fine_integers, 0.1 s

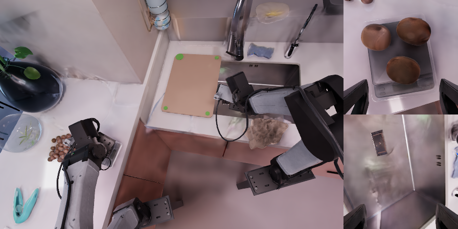R 338 -255 354, 53 -25 -81, 63 -52 58, 66. L 257 344 455, 37 39 -84, 73 -68 0, 69. Camera 3 -1 1080, 43 6 -90, -25 -95 -19
33823,-25528,35387,23242,11643,5260,6630,25718,34402,45546,-25877,-11187,-7550,6891

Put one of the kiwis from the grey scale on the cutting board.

31524,-28039,34182,24064,12640,5025,6579,25718,34414,45542,-25854,-11197,-7568,6786
